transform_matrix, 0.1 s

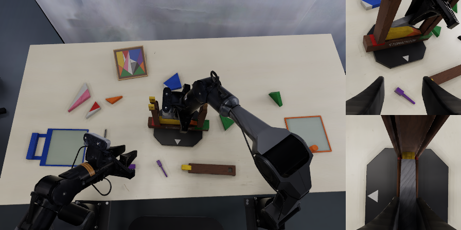R 317 -9 133, 3 35 -94, 100 -10 0, 15. L 171 140 221, 54 -55 -64, -46 -82 33, 37. Camera 7 6 907, 37 0 -93, -3 -100 -1
right matrix: 0.091 0.995 0.033 0.317 0.931 -0.097 0.351 -0.009 0.353 -0.001 -0.936 0.133; gripper: 0.015
left matrix: 0.707 -0.462 0.535 0.171 -0.120 -0.825 -0.552 0.140 0.697 0.326 -0.639 0.221; gripper: 0.037

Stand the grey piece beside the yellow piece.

right matrix: 0.078 0.996 0.037 0.319 0.935 -0.086 0.344 -0.006 0.346 0.008 -0.938 0.128; gripper: 0.000
left matrix: 0.708 -0.462 0.534 0.171 -0.121 -0.825 -0.552 0.140 0.695 0.327 -0.640 0.221; gripper: 0.038
